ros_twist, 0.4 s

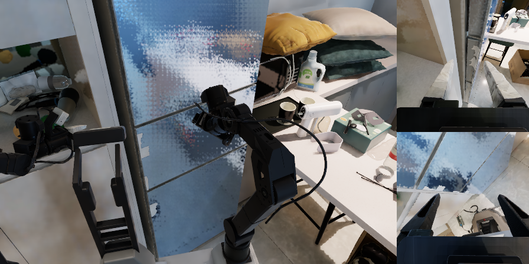R 257 -294 132, 72 6 -69, -38 -80 -46, 101. L 351 97 121, 64 -73 -23, -75 -66 -2, 53. Camera -436 -106 709, 76 -17 -63, -22 -98 0

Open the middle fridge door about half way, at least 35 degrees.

right_twist: {linear: {x: 0.084, y: 0.035, z: -0.018}, angular: {x: 0.13, y: 0.30, z: -0.18}}
right_gripper: {position: 0.101}
left_twist: {linear: {x: 0.063, y: -0.096, z: -0.068}, angular: {x: 0.02, y: 0.02, z: -0.22}}
left_gripper: {position: 0.052}
